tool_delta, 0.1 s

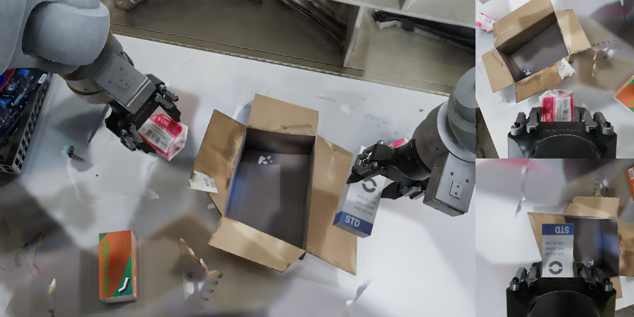R 183 824 302, -28 96 8, -90 -29 32, 48. L -105 814 377, 28 96 1, -64 19 -75, 52. Camera 990, 0 92 39, 100 0 0

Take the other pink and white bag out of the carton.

R500500500500500500456 L482515525499501506460
